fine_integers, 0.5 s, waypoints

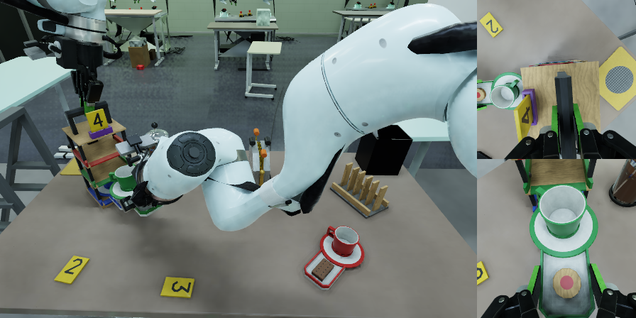R 405 239 102, 50 50 -71, 71 -70 1, 64. L 549 395 271, -18 18 -97, 69 73 1, 19. Camera -94 1 563, 83 1 -57, 1 -100 1
40510,23854,10172,-24495,-10322,-10217,6422,54871,39535,27105,-10723,-26989,-1478,1929

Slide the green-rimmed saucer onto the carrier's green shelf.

40827,24359,10387,-24286,-10553,-10241,2421,54683,39339,26406,-10708,-26905,-1343,23
